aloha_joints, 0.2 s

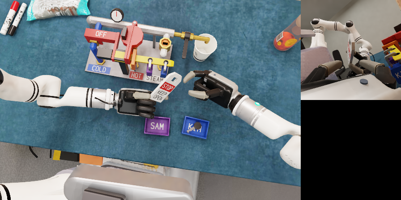R joints 50 -82 -27 -77 -91 73 110, 310 -125 183, -25 91 32, 79 38 -48, 34, tips -4 69 126, -2 126 132, -9 86 77, -27 85 72, -46 91 69. L joints -58 -107 11 -54 119 68 -167, 266 -44 184, -2 -63 78, 21 -76 -61, 51, tips -2 61 136, -1 133 144, 10 86 85, 28 87 81, 46 93 78. Camera 127 -52 755, 22 4 -97, 15 -99 -1
[-1.013, -1.876, 0.200, -0.950, 2.076, 1.180, -2.909, 0.54, -0.002, 0.061, 0.136, -0.001, 0.133, 0.144, 0.010, 0.086, 0.085, 0.028, 0.087, 0.081, 0.046, 0.093, 0.078, 0.866, -1.427, -0.470, -1.345, -1.591, 1.269, 1.920, 0.35, -0.004, 0.069, 0.126, -0.002, 0.126, 0.132, -0.009, 0.086, 0.077, -0.027, 0.085, 0.072, -0.046, 0.091, 0.069]

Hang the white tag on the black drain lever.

[-1.014, -1.877, 0.201, -0.951, 2.077, 1.179, -2.908, 0.03, -0.002, 0.061, 0.136, -0.001, 0.133, 0.144, 0.010, 0.086, 0.085, 0.028, 0.087, 0.081, 0.046, 0.093, 0.078, 0.878, -1.416, -0.462, -1.401, -1.569, 1.252, 1.883, 0.32, -0.004, 0.069, 0.126, -0.002, 0.126, 0.132, -0.009, 0.086, 0.077, -0.027, 0.085, 0.072, -0.046, 0.091, 0.069]
